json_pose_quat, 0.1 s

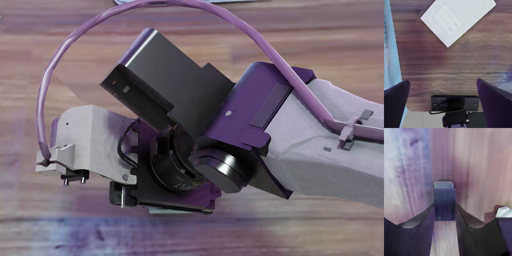R 170 -12 43, -1 44 -90, 100 0 -1, 25. L 274 359 306, 45 1 -89, 3 -100 0, 87. Camera 0 -28 708, 34 -1 -94, 1 -100 1
{"right": {"position": [0.170, -0.012, 0.043], "rotation": [0.162, -0.689, -0.688, -0.157], "gripper": 0.025}, "left": {"position": [0.274, 0.359, 0.306], "rotation": [0.003, -0.973, -0.017, -0.232], "gripper": 0.087}}

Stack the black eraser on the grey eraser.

{"right": {"position": [0.169, -0.011, 0.042], "rotation": [0.167, -0.684, -0.692, -0.156], "gripper": 0.015}, "left": {"position": [0.274, 0.359, 0.307]}}
